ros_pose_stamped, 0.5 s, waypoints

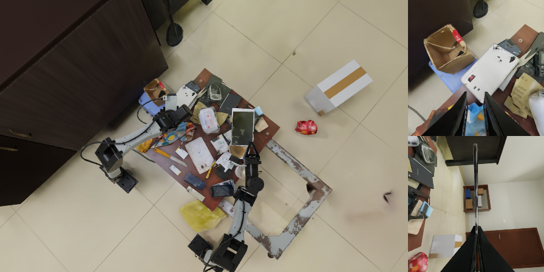R 527 -115 244, 77 63 -1, 1 0 100, 3. L 442 296 137, 41 48 -78, 71 -70 -6, 26. Camera 302 -34 1282, 12 10 -99, 64 -77 0
right_pose: {position: {x: 0.5270, y: -0.1148, z: 0.2444}, orientation: {x: 0.307, y: 0.641, z: 0.637, w: 0.300}}
right_gripper: {position: 0.0027}
left_pose: {position: {x: 0.4420, y: 0.2960, z: 0.1367}, orientation: {x: -0.875, y: -0.352, z: -0.295, w: 0.156}}
left_gripper: {position: 0.0255}

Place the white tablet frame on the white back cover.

right_pose: {position: {x: 0.5270, y: -0.1147, z: 0.2441}, orientation: {x: 0.307, y: 0.641, z: 0.636, w: 0.300}}
right_gripper: {position: 0.0000}
left_pose: {position: {x: 0.3944, y: 0.3478, z: 0.1141}, orientation: {x: -0.749, y: -0.513, z: -0.335, w: -0.252}}
left_gripper: {position: 0.0259}
